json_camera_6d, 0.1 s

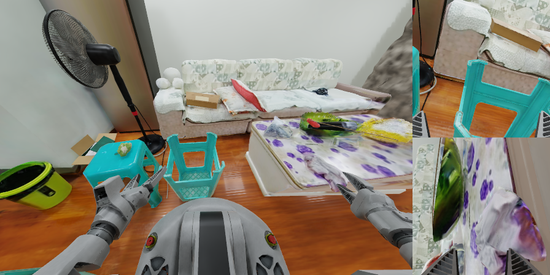R 583 182 487, 38 -28 88, -4 95 31, 53. L -239 153 503, 2 -29 96, 95 -30 -11, 119. Base. Camera 982, 0 -79 -62
{"right": {"position": [0.583, 0.182, 0.487], "rotation": [0.923, 0.154, -0.353, -0.038, 0.949, 0.313], "gripper": 0.053}, "left": {"position": [-0.239, 0.153, 0.503], "rotation": [-0.324, -0.906, -0.272, 0.946, -0.305, -0.113], "gripper": 0.119}, "base": [0.000, 0.000, 0.000]}

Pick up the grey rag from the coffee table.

{"right": {"position": [0.583, 0.204, 0.476], "rotation": [0.912, 0.207, -0.353, -0.073, 0.930, 0.360], "gripper": 0.072}, "left": {"position": [-0.239, 0.153, 0.503], "rotation": [-0.324, -0.906, -0.272, 0.946, -0.305, -0.113], "gripper": 0.119}, "base": [0.000, 0.000, 0.000]}
